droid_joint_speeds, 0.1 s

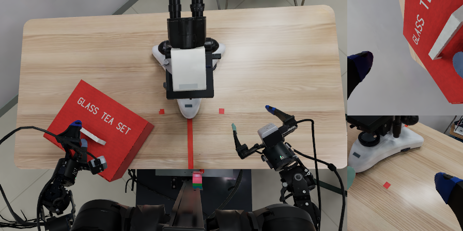R joints -41 32 12 114 17 22 6, 240 -167 202, 81 43 -39, 51 -85 11, 100. L joints 48 -26 -37 108 65 0 -29, 197 321 199, 88 -5 -48, -46 20 -87, 100. Camera 143 -4 926, 14 7 -99, 1 -100 -7

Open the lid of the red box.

[0.00, 0.00, 0.00, 0.00, 0.00, 0.00, 0.00, 0.00, -0.15, -0.10, 0.02, 0.24, 0.02, -0.47, 0.12, 0.00]
